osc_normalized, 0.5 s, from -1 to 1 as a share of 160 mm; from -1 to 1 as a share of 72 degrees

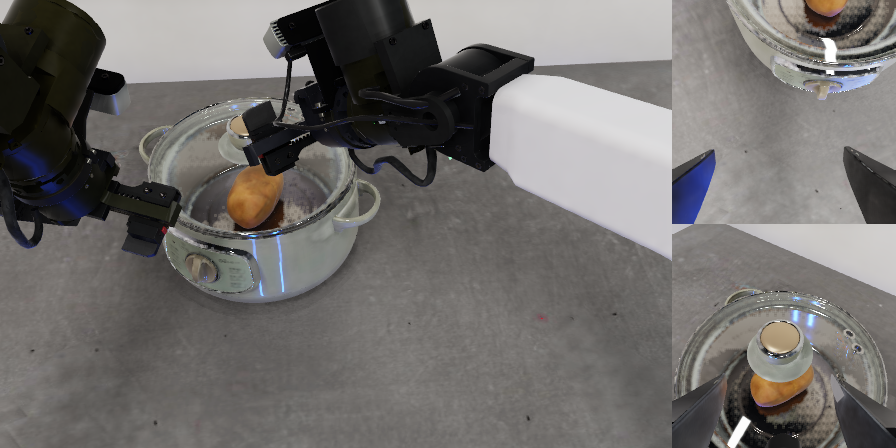R 446 48 235, 65 50 -57, 59 -80 -3, 65. L 345 207 199, 35 -6 -94, -33 -94 -7, 78. Camera -35 24 610, 68 -3 -74, -5 -100 0

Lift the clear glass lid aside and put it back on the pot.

[0.020, 0.025, 0.007, -0.022, -0.009, 0.026, -0.48, 0.000, 0.004, 0.000, 0.002, 0.000, -0.002, -0.78]
